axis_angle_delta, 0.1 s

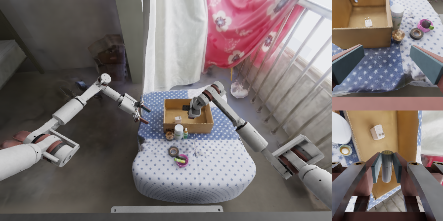R 697 -135 170, 53 0 -85, 84 -14 53, 21. L 691 99 135, -7 -71 -70, -100 9 1, 78. Base. Camera 115 0 848, 66 0 -75, -1 -100 0

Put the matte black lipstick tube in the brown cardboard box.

right position: 1.8 -0.5 -1.5; rotation: -0.81 0.25 0.52 2.3; gripper: 1.7
left position: 0.0 0.0 0.0; rotation: -0.75 -0.09 0.65 0.1
base: 0.0 0.0 0.0
